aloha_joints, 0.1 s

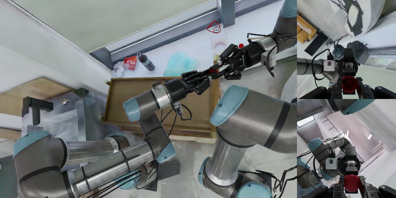R joints 68 -60 80 -1 -56 -66, 417 -124 644, -53 81 27, 60 12 79, 30. L joints 35 -100 133 -197 -92 -34, 409 -111 650, 52 -81 -28, 60 58 -55, 30. Camera 139 -187 1347, 23 39 -89, 11 -92 -37
[0.616, -1.744, 2.328, -3.446, -1.614, -0.594, 0.34, 1.191, -1.048, 1.392, -0.015, -0.983, -1.150, 0.34]

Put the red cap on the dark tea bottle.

[0.616, -1.744, 2.328, -3.446, -1.614, -0.594, 0.00, 1.185, -1.041, 1.385, -0.012, -0.986, -1.148, 0.00]
